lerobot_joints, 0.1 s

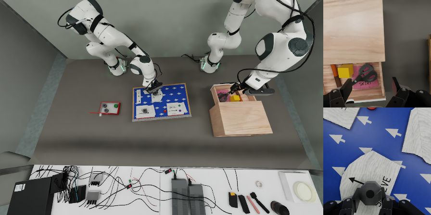R joints 24 12 28 -126 -19 146 38, 377 -62 170, 18 9 -98, 48 -88 0, 39. L joints -12 -12 9 -115 2 104 -3, 502 505 396, 0 0 -100, 0 -100 0, 72. Camera 833 38 1054, -33 -4 -94, 0 100 -4
{"right_j1.pos": 23.8, "right_j2.pos": 12.3, "right_j3.pos": 27.7, "right_j4.pos": -125.6, "right_j5.pos": -18.8, "right_j6.pos": 145.6, "right_j7.pos": 37.7, "right_grip.pos": 44, "left_j1.pos": -11.8, "left_j2.pos": -11.5, "left_j3.pos": 9.1, "left_j4.pos": -115.3, "left_j5.pos": 1.5, "left_j6.pos": 104.1, "left_j7.pos": -3.3, "left_grip.pos": 81}

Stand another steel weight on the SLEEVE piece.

{"right_j1.pos": 24.2, "right_j2.pos": 13.3, "right_j3.pos": 27.5, "right_j4.pos": -124.3, "right_j5.pos": -19.7, "right_j6.pos": 145.7, "right_j7.pos": 38.4, "right_grip.pos": 0, "left_j1.pos": -11.8, "left_j2.pos": -11.5, "left_j3.pos": 9.1, "left_j4.pos": -115.3, "left_j5.pos": 1.5, "left_j6.pos": 104.1, "left_j7.pos": -3.3, "left_grip.pos": 81}
